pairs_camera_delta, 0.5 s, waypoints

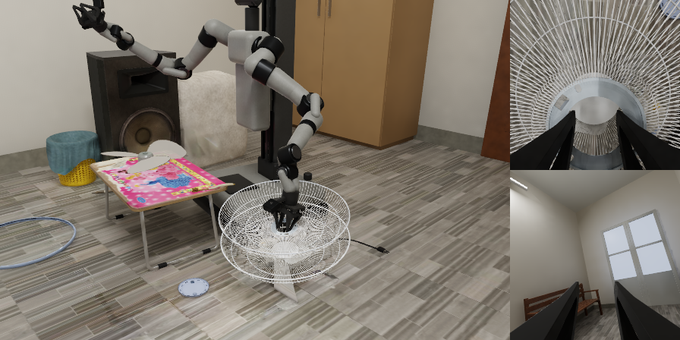R -699 -646 1779, -40 -33 -86, -91 6 40, 36. L 97 196 1524, -17 95 25, -71 -30 64, 41. Base. Camera 968, 0 -94 -34

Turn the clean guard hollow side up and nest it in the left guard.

R: position x=+0 y=+0 z=+0 rotation rx=+0.0 ry=-0.1 rz=+0.1 | L: position x=+2 y=+20 z=+6 rotation rx=-0.6 ry=+0.2 rz=+0.4 grip=+15 | base forward=+0 left=+0 turn_left=+0.0
